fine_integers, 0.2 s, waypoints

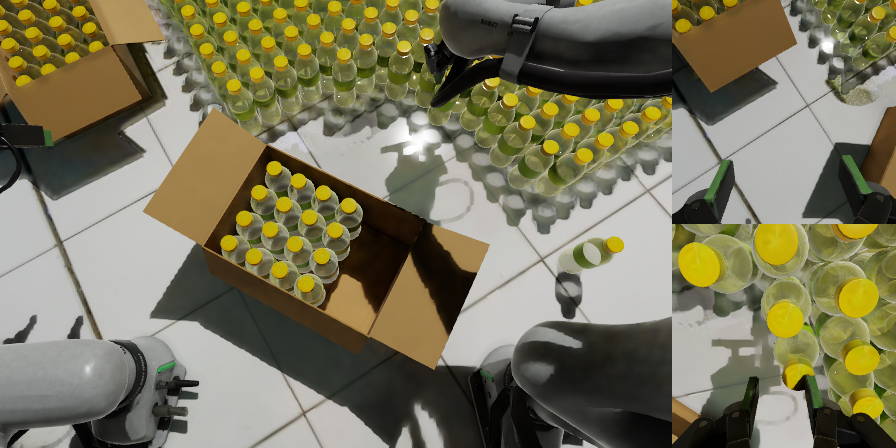R 590 -242 186, -2 4 -100, 32 -95 -4, 45. L 343 445 370, 44 -2 -90, 3 -100 4, 90. Camera 57 -47 925, 28 3 -96, 2 -100 -3
58998,-24212,18614,-30611,-5011,241,4529,34317,44541,37001,30314,646,7024,9026

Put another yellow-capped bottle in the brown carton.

59721,-25415,19820,-31027,-4915,105,4544,34318,44539,37002,30314,645,7025,9026
